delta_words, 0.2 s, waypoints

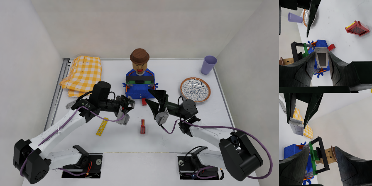R 31 683 403, -95 -15 26, 23 -92 31, 61. L -51 715 373, 88 46 9, -31 72 -62, 33. Camera 935, -2 85 53, 100 2 0

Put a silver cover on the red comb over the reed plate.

R tipaway 0 open 1 L right 29 up 61 near 21 tipaway 17 cw 13 tipright 12 close 33
